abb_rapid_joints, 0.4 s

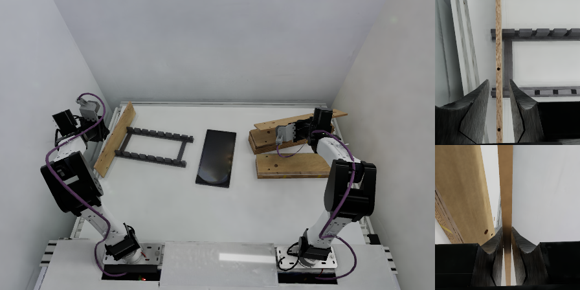R joints -8 98 64 -3 -23 -103, 495 -325 180, 77 31 -56, 54 15 83, 8. L joints 31 103 73 -7 35 24, 451 487 167, 85 -14 -50, -16 -99 0, 24. Camera -178 -6 972, 57 2 -82, 2 -100 -1
T_ROB_R: MoveAbsJ [-8.0,98.2,64.4,-3.2,-23.3,-102.8], vmax, fine, tool0;
T_ROB_R: g_MoveTo 8.2;
T_ROB_L: MoveAbsJ [31.5,102.8,72.8,-7.1,34.6,23.9], vmax, fine, tool0;
T_ROB_L: g_MoveTo 24.0;

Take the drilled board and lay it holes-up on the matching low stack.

T_ROB_R: MoveAbsJ [-8.2,98.6,65.0,-3.5,-27.1,-103.0], vmax, fine, tool0;
T_ROB_R: g_MoveTo 0.0;
T_ROB_L: MoveAbsJ [31.5,102.8,72.6,-7.1,34.6,23.9], vmax, fine, tool0;
T_ROB_L: g_MoveTo 22.7;
